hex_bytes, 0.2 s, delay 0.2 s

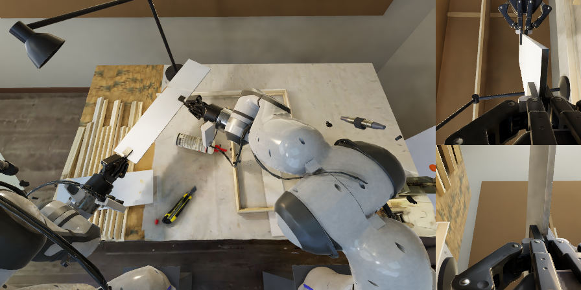R -136 715 542, -87 0 49, 0 -100 1, 7. L -301 713 322, 55 -3 84, 2 100 3, 7. Camera 926, 0 90 44, 100 0 0

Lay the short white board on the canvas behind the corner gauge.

76D81D70A8067E480AFFD79C8046DA7F381080AA95
